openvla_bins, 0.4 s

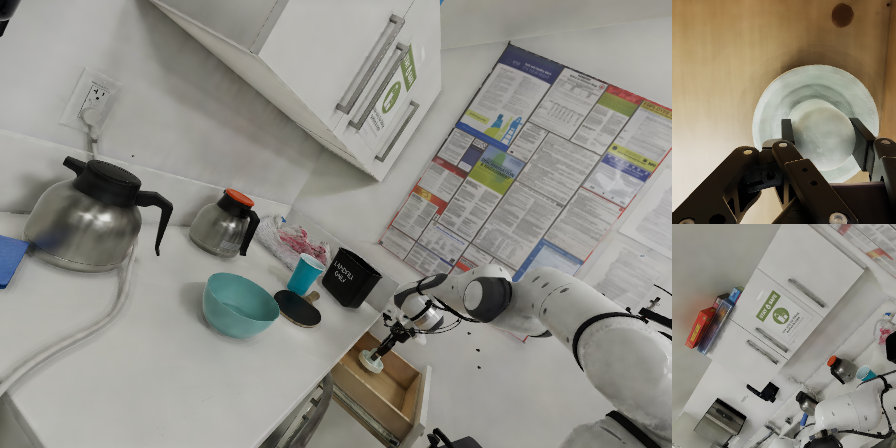R 150 503 1248, -68 71 18, 30 4 95, 44. Camera 384, 53 -84 -12

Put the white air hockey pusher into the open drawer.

128 129 128 128 128 129 11
